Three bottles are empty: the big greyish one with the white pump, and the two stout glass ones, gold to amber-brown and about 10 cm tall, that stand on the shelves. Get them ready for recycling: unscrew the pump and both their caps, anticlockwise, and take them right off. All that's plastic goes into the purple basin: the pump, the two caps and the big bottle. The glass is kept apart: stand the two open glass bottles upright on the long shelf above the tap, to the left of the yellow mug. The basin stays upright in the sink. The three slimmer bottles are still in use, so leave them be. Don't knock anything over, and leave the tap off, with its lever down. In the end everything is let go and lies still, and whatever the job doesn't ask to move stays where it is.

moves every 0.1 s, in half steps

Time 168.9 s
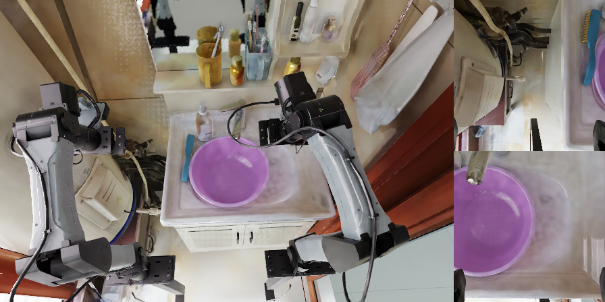C556 R536642356496588547600501507098 L415643350498589546600500504098

L509508507506500501494
L519514512510500501494
L540524522522500502500
L556526527530500505500
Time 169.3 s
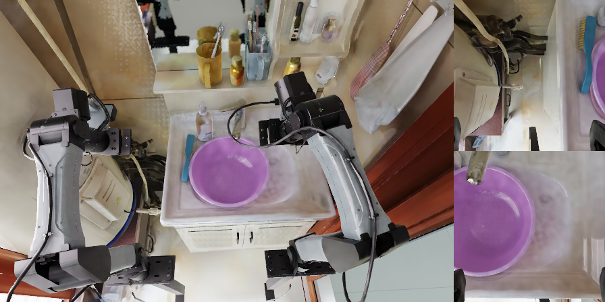C556 R536642356496588547600501507098 L419648354499585552600500502094

L552524519528498503500
L548526521526494502500
L550530527530494503500
L550532527530494505500
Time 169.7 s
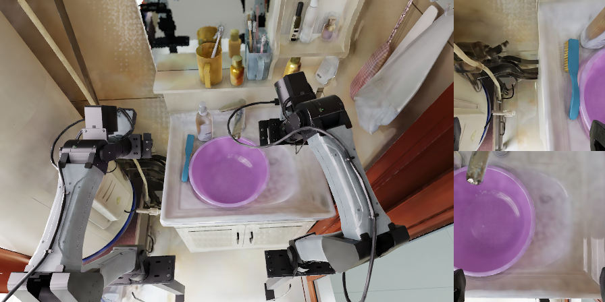C556 R536642356496588547600501507098 L429654360499575566600502499094

L548536525528492505500
L548534528530492505500
L546532526530492505500
L544534526530490505500
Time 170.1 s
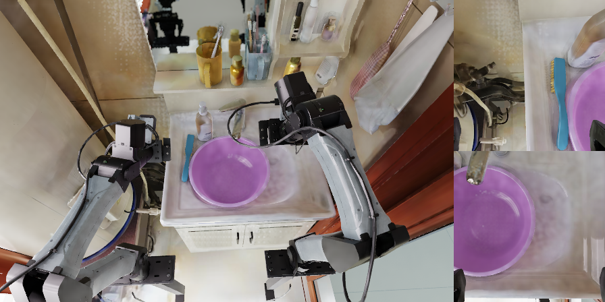C556 R536642356496588547600501507098 L439661365499565576600503498094

L544532528534490505500
L540532526532490505500
L540538526528492507500
L543544530528492507500
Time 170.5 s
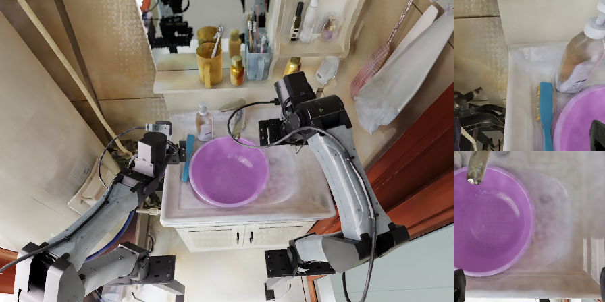C556 R536642356496588547600501507098 L450667372499545589600504499094

L544546528525492508500
L544550528525492508500
L545548530527492509500
L544548526523494512500
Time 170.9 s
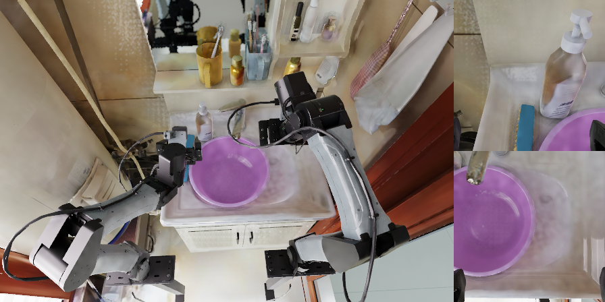C556 R536642356496588547600501507098 L460673379498527596600503501094

L544552524523494514500
L546548526525496514500
L546552526523496516500
L527542515510496517500
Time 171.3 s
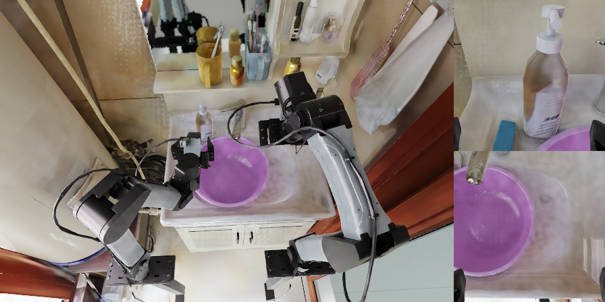C556 R536642356496588547600501507098 L468681384497512599600505502094

L521530516509496515500
L522506522513496507500
L528508527513498507500
L529500529514500505500
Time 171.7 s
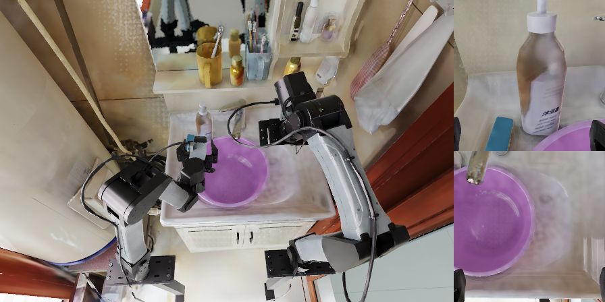C556 R536642356496588547600501507098 L470686386496508600600509504094

L528492527514500503500
L526490522512500503500
L522490522510500503500
L520488522508500503500
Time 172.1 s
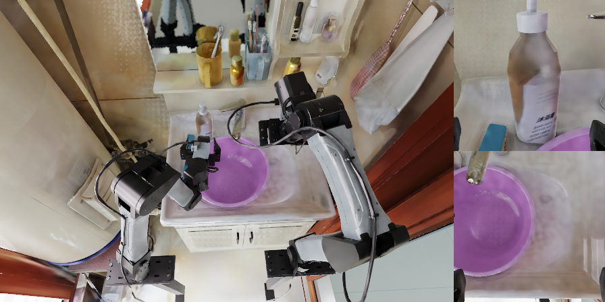C556 R536642356496588547600501507098 L472688389496504600599510504094

L518486524508500501500
L516484526508500501500
L512484521508500499500
L511484515506500499500
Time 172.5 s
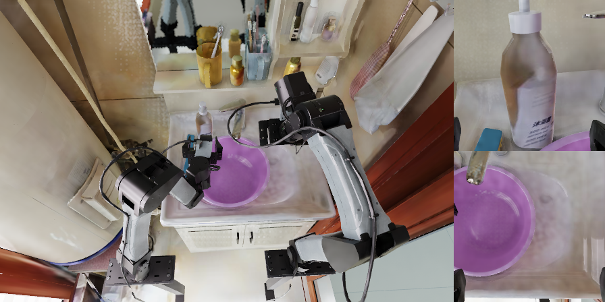C556 R536642356496588547600501507098 L474688391496503600599511504094

L509484513506500499500
L509482511506500499500
L509484511506500499500
L509484511506500499500
L505488509
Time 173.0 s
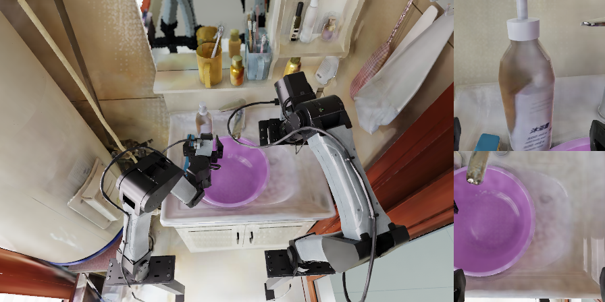C556 R536642356496588547600501507098 L474687392496501600599510504094

L503492506
L502496502
hold
hold
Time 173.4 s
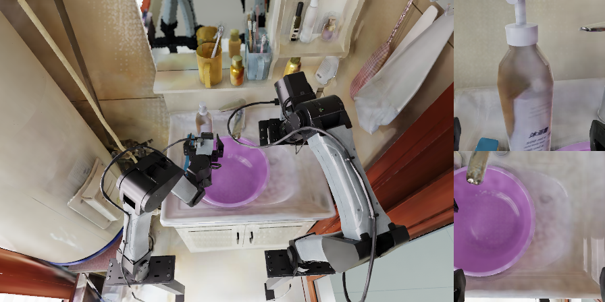C556 R536642356496588547600501507098 L475686392496500600599511504094

hold
L494506499498506500500
L490512497498510500500
L484522505496520500500
L479536512494526499500
L489538537496524500500
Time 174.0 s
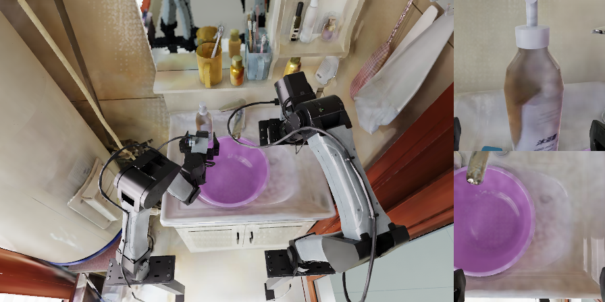C556 R536642356496588547600501507098 L471687395501499600600510499094

L505534557500522496500
L517518560505518494500
L520500568509514493500
L519494574507510493500
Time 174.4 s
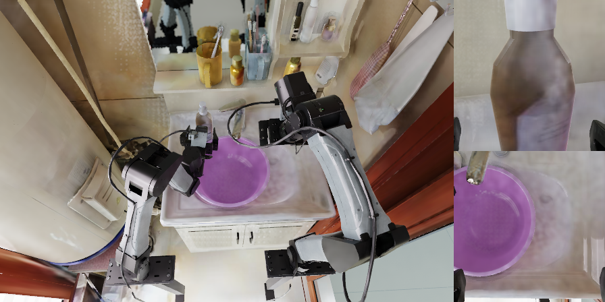C556 R536642356496588547600501507098 L472690406506497600599509494094

L513498553505508492500
L509504535500506496500
L506508523496506496500
L506506517496506498500
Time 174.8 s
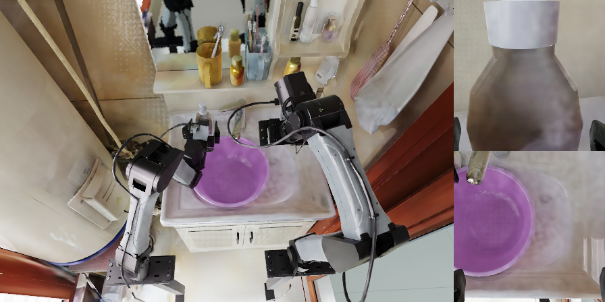C556 R536642356496588547600501507098 L473689413508494600599507493094

L501506510
L502508504
L502510502
L502510502
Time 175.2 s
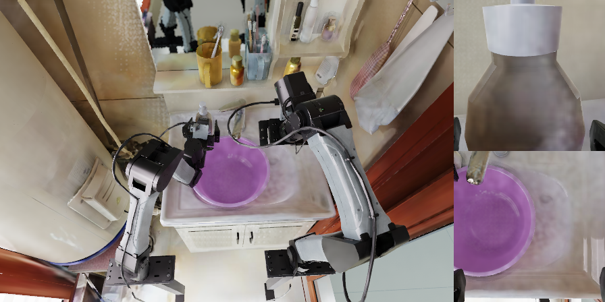C556 R536642356496588547600501507098 L473689413509494599599507492094

L502510502
L500508502498502498460
L500504502498500498460
L500502502500500498460
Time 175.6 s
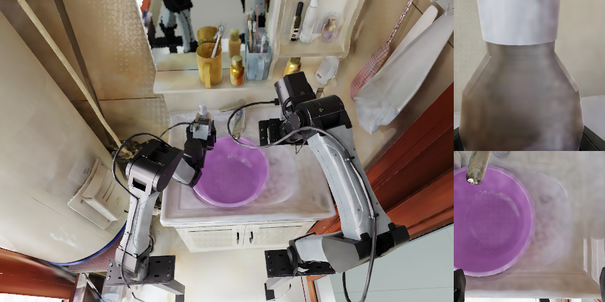C556 R536642356496588547600501507098 L473690413510495599599507491066

L500500502500500498460
L500500500500500498460
L500500500500500498460
L498494500
L498488498
L497470490508500497490
L495452484514500495490
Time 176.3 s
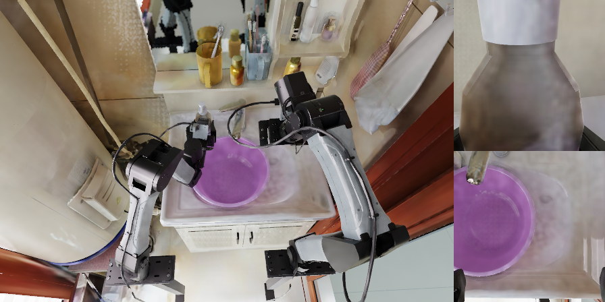C556 R536642356496588547600501507098 L473690413510495599599506491066

R494496499498502504462 L493432467519500494490
R486494499497504510462 L490412453521500494490
R472486499494508520482 L492392439520502500490
R460474498493510528500 L492372431520504504490
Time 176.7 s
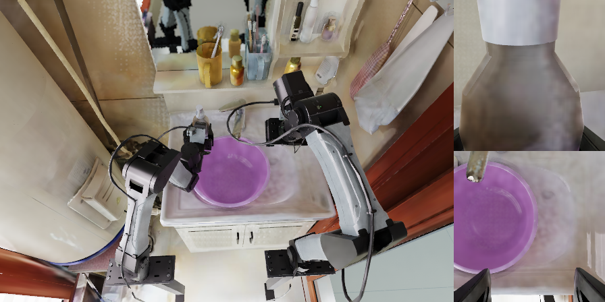C556 R535642356494590544600505504061 L471688408509495599599506491066

R458472498495510530500 L498366438522506504490
R448470497493512535500 L506366434523512516490
R436468494488514541500 L511376427522520528490
R446472495491510533500 L514396439520518526490
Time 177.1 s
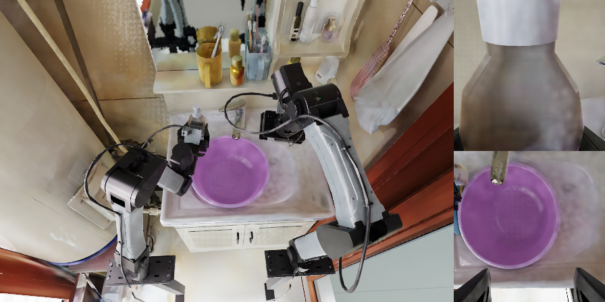C556 R529640356485590541598518497061 L469679401513495599598513488066

R442472493491512537500 L518394435523520530490
R439468490488514541500 L521398430521522536490
R428462491486516547500 L526404412520526544490
R425462489483518549500 L537398405526528547490
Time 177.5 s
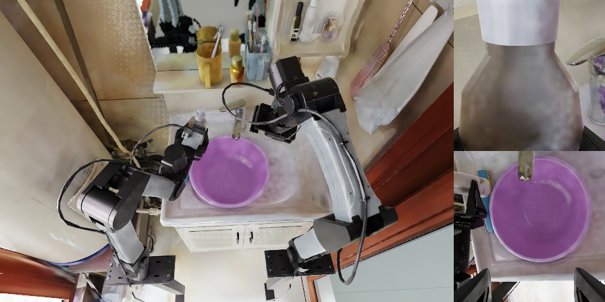C556 R520636356470588537592537487061 L471672391526500597592531475065

R425464489483518549500 L545402404528530545490
R431464488486516547500 L546414410528528543490
R442464493488512539500 L535426425527522535490
R450468493491510533500 L528432436525518528490
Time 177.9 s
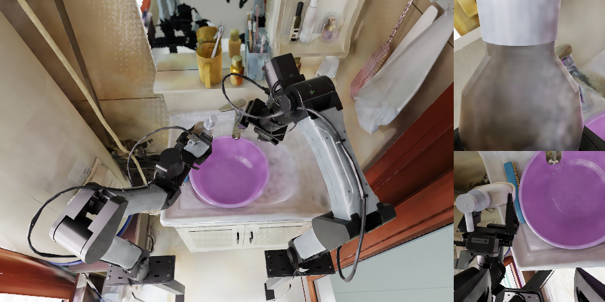C556 R512633355456583533581553476061 L477666380539503592579550465065

R454470496493508530500 L521438444522516524490
R458472494494506526500 L519438448522514520490
R467478493494506522500 L517438451523512516490
R470478495496504518500 L516440455523510514490
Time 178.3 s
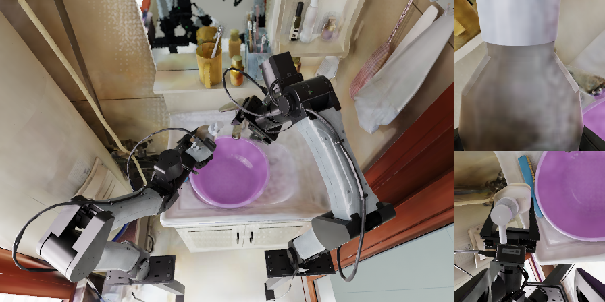C556 R507631355449580533574560470061 L479664375544507590571558461065

R474482496499502514500 L512446461521510510490
R476482494499502514500 L509448465519508510490
R478482496499500514500 L509450465519508510490
R478484494497500514500 L511448463519508508490
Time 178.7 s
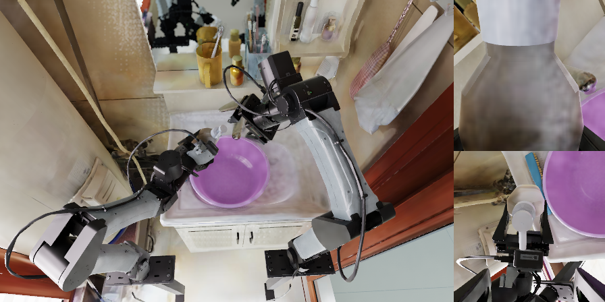C556 R505630355446577532570563467061 L480664372546510588566562459065

R481486492499500512500 L509444467522508506490
R482488494499500508500 L507446472520506502490
R487490493499498506500 L504450476520504502490
R491492493 L504452478518504500490
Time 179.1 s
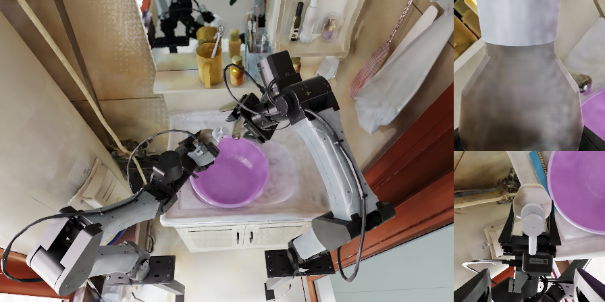C556 R504629355444576532568565466061 L481663371547510588564564458065

R491492493 L504452478518504500490
R491492493 L502452480518504498490
R492492495 L501458484516502497490
R496494498 L499476490510502499490
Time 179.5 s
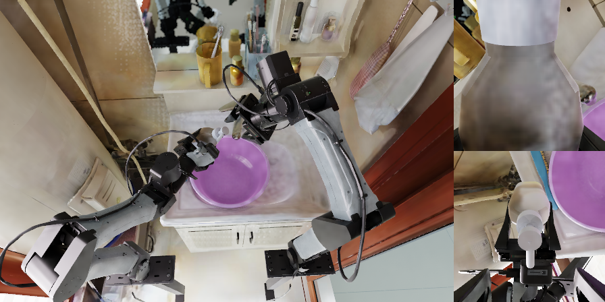C556 R503629354443576531568565466061 L482657369549504587564567462065

R498494500 L501492494
R498494498
R500496498
R500496498
R502496500
R502496498
R502496498
R502496500
R502496500
R502496498
hold
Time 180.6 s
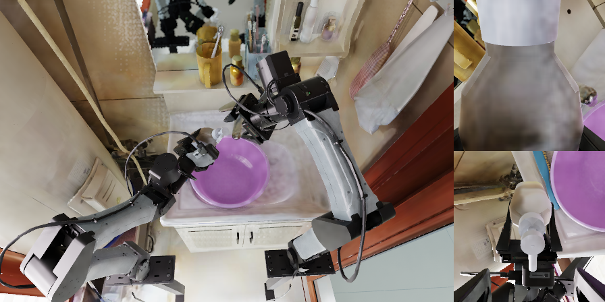C556 R503628354442575532567566467061 L482657368549503587563567462065

hold
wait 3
R496506504
R491512507502498498500
R479530512
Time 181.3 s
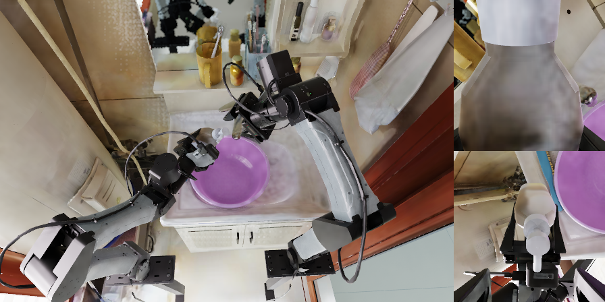C556 R502627355441573533567568469061 L482657368549503587563567462065

R468554515500496496500
R464572519497498494500
R464578519495500491500
R468574519495502491500
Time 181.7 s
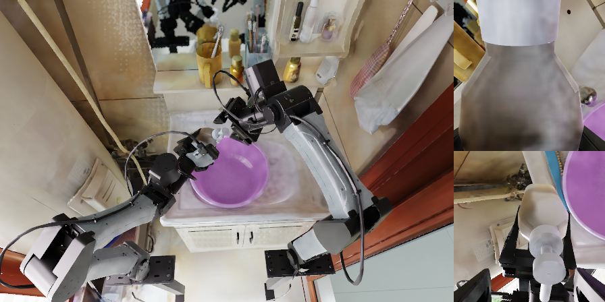C556 R495635358439572533567569473061 L482657368549503587563567462065

R470572517495502491500
R483558512495504491500
R489552509493504491500
R491546511493504491500
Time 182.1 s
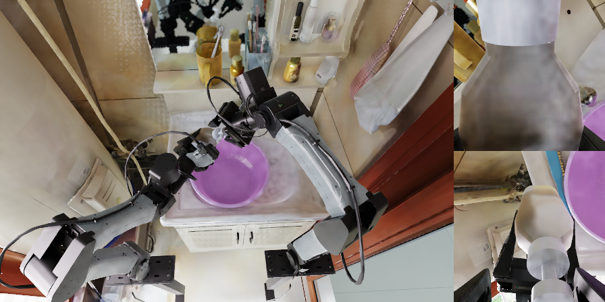C556 R491639360439572534567569473061 L482657368549503587563567462065

R493542509493502493500
R495542508493502491500
R497540506493502491500
R497538506493502491500
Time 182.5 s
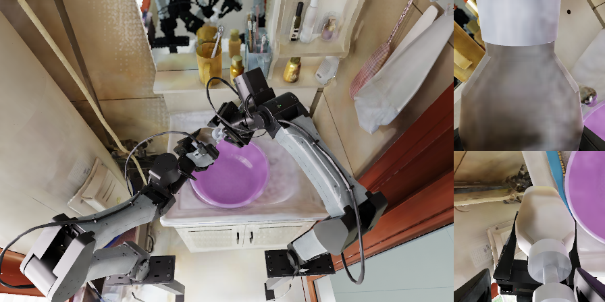C556 R491639360439572534567569472061 L482657368549503587563567462065

R497538506493500491500
R499538506493500491500
R499532506495500493500
R500520504
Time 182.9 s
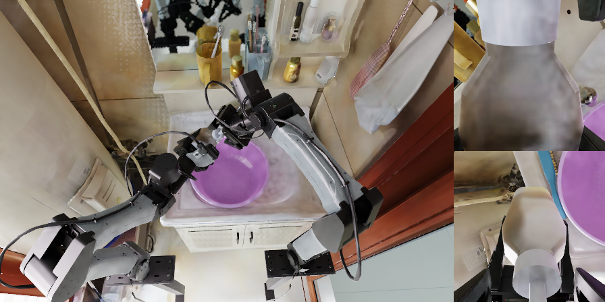C556 R491644360441575532568566470061 L482657368549503587563567462065

R500506502500500498460
R500502500500500500460
R500500500500500500461
R498500500500498500470
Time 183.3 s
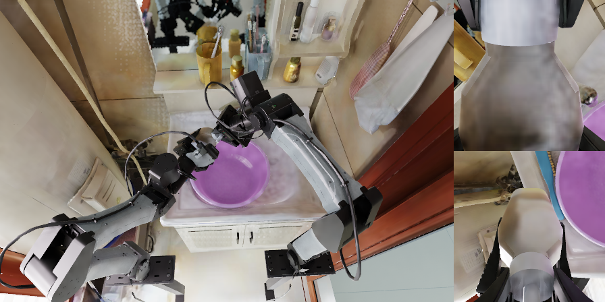C556 R491644360442575532569566470031 L482657368549503587564567462065

R498500500500498500470
R498500500500498500470
R498500500525468486490 L500502502
R500500502551436473490 L498504502
R500500500572408460490 L498504502
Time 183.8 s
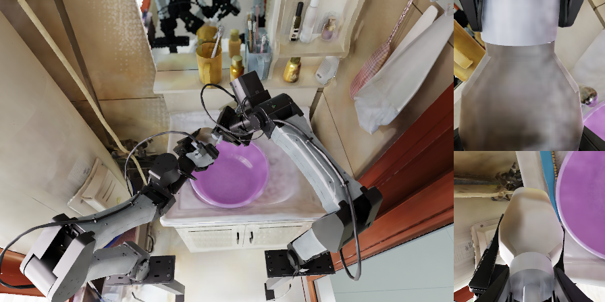C556 R491644361442575532576564489031 L481657368549503587564567462065

R500500500583394453490 L498504502
R500500502589388452490 L498506502
R500500502591386450490 L496506504
R500500502591386450490 L496508504
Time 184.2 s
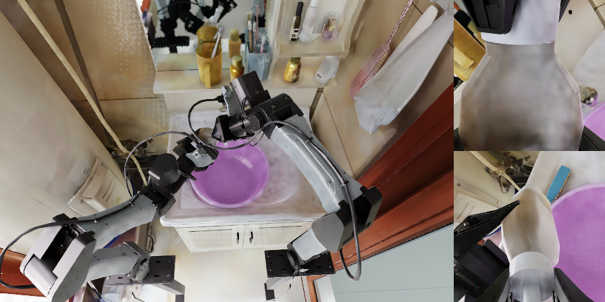C556 R491644361442575531576537553031 L481657368549502587564567463065

R500498502591386450490 L496510504
R502500502591386450490 L496512504
R502500502591386450490 L495514506
R502500502591386450490 L497514506
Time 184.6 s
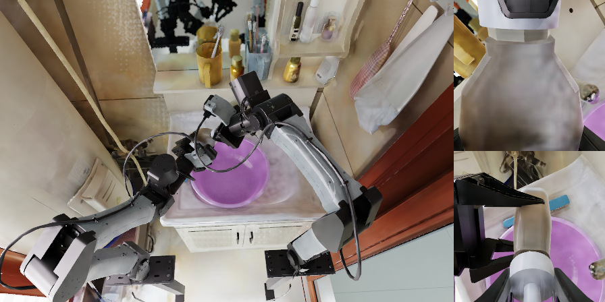C556 R490644361441575531536490593031 L480658369548502587564567463065

R504500502591386450490 L500512504
R504500502591386450490 L502512504
R504500502591386450490 L502512504
R506498501566420464490 L499512506
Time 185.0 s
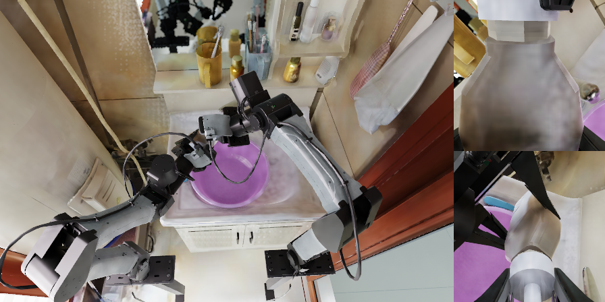C556 R490644361442575531478449583031 L480658369549502587564567463065

R508494499540452478490 L499514506
R512490497519476488490 L497514506
R514486495511490495490 L497516506
R516482495506496497490 L495516508
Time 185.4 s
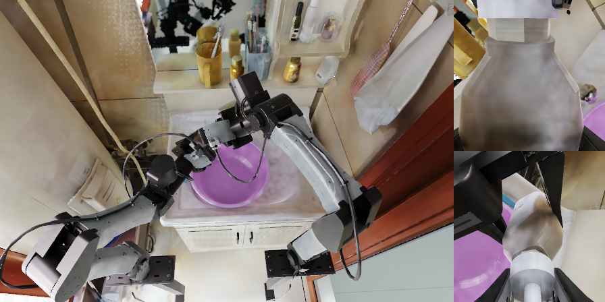C556 R490644360442576530461442572031 L480659368550502586564567462065

R516476495 L495514508
R518474496 L493512507
R516474497 L491512509498494502490
R512476499 L491514511498494502490
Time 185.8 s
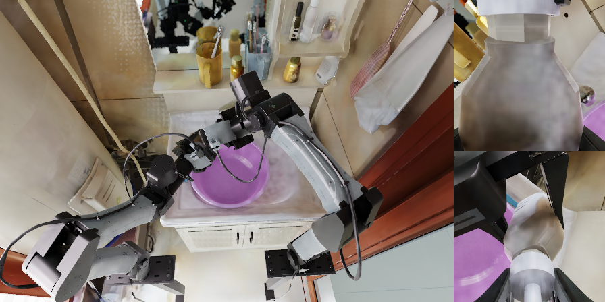C556 R491644360443577529459442571031 L481658368552501586563567461065

R512476499 L491514511498494502490
R512476497 L491512509496494502490
R508480497 L493508505
R506482499 L496504502
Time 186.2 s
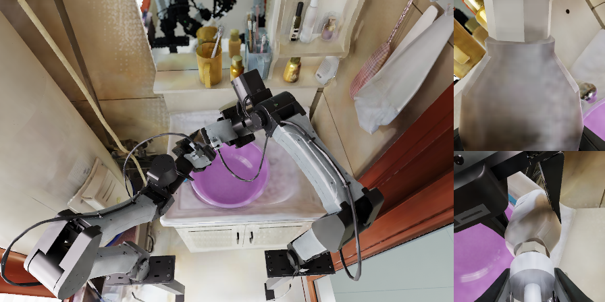C556 R492643360444577530460442571031 L480659369551502586564567461065

R504486496 L496504502
R502488496 L498504502
R500492496
R498496498
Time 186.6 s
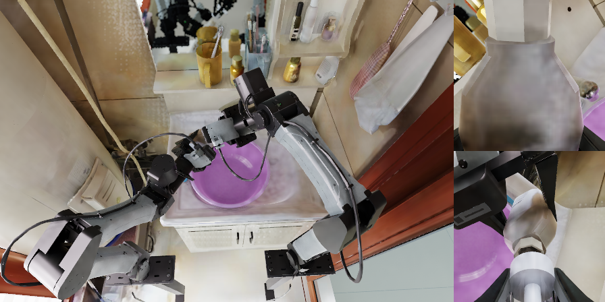C556 R493641360443576531461441571031 L480660369550502587564567462065

hold
hold
hold
R500502500470534515490 L496502500495500506490
R500502500445570531490 L490502499493500509490
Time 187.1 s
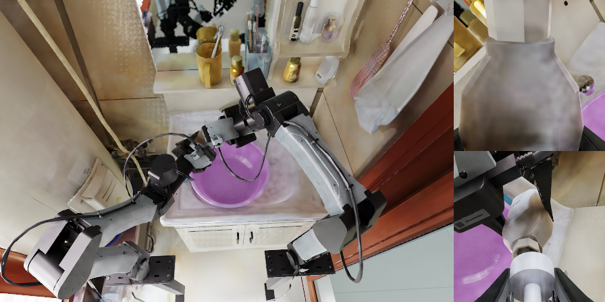C556 R493641359442576531467444576031 L479664369549508587562567459065

R510498497447570529490 L478492500489502515490
R521498494460554518490 L470464499490502519490
R537506487471544507490 L470442501492506521490
R545514486476544502490 L475422506496510522490
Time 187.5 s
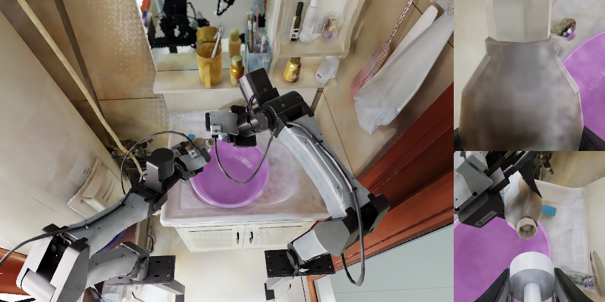C556 R496640357444577531494459591031 L471672368543535584553566446065

R541544490476548498490 L477418508496512522490
R533582493472550493490 L477428506496514524490
R520580502477540492490 L491432505503514514490
R516586503479540490490 L494438503503514514490
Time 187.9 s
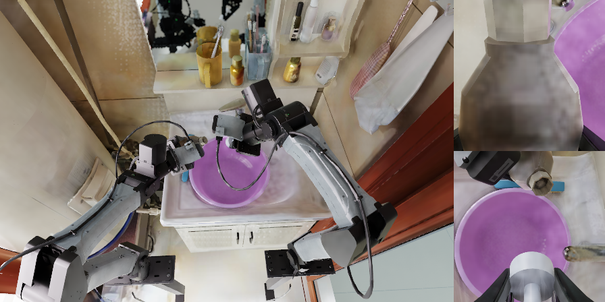C556 R501648356451581533513469594031 L465671368538551577543564437065

R508588499481540492490 L492448499496512518490
R507582495481534492490 L492452501499512516490
R509584495481536492490 L490456503498510518490
R506590497481538492490 L486466503492510521490
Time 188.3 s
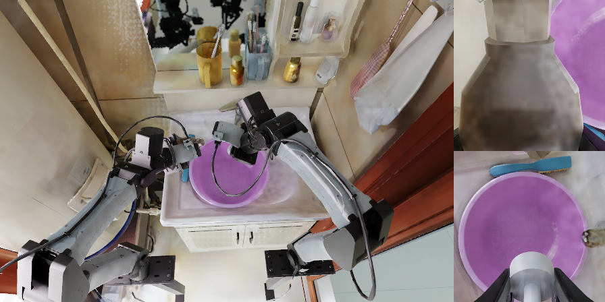C556 R502659355459585533527477593031 L461670366534563570534562429065

R507582495483534490490 L490472503492510519490
R505586494481536490490 L485472507494508522490
R500592496481540490490 L480474504490508525490
R501588494481534490490 L481474506494506522490
